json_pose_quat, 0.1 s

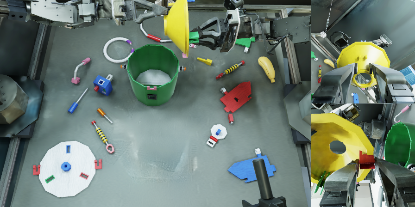R 114 -71 229, -6 100 -6, 16 -4 -99, 24. L 128 5 308, 8 -100 6, -63 0 78, 35. Camera -374 3 836, 44 2 -90, 3 -100 -1
{"right": {"position": [0.114, -0.071, 0.229], "rotation": [0.687, -0.722, -0.080, -0.032], "gripper": 0.024}, "left": {"position": [0.128, 0.005, 0.308], "rotation": [0.677, 0.655, -0.201, 0.267], "gripper": 0.035}}

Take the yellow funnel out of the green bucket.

{"right": {"position": [0.113, -0.071, 0.229], "gripper": 0.036}, "left": {"position": [0.127, 0.006, 0.306], "rotation": [0.676, 0.656, -0.201, 0.267], "gripper": 0.000}}
